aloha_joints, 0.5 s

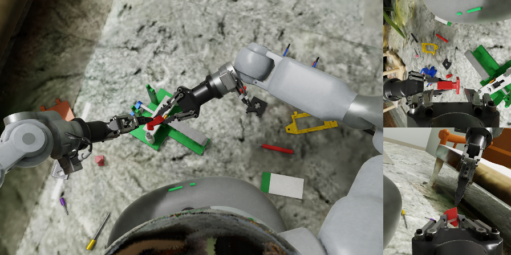R joints -11 45 -45 87 29 27 -54, 367 41 374, -24 92 -32, 86 35 37, 18. L joints -27 -16 83 -121 37 -25 16, 359 75 403, 18 -71 -68, 2 70 -72, 61. Camera 115 -5 1261, 24 -5 -97, -20 -98 0
[-0.463, -0.278, 1.451, -2.120, 0.651, -0.429, 0.274, 0.63, -0.187, 0.788, -0.786, 1.511, 0.511, 0.464, -0.940, 0.18]

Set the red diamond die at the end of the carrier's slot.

[-0.376, -0.147, 1.510, -2.080, 0.786, -0.362, 0.060, 0.64, -0.129, 0.759, -0.796, 1.611, 0.512, 0.193, -0.924, 0.00]
